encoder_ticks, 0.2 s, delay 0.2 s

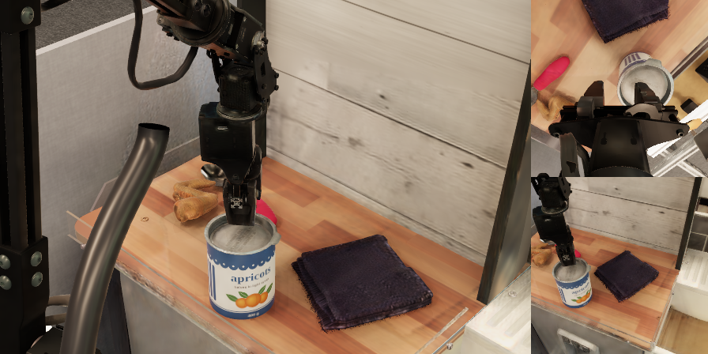R joints 21 9 28 0 52 -111, 271 107 93, 1 -1 -100, -73 -68 0, 33. Camera -148 -392 549, 56 62 -55, 75 -67 0
2291,2152,2370,2044,2638,780,33

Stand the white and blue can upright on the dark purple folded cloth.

2291,2177,2380,2044,2605,774,0
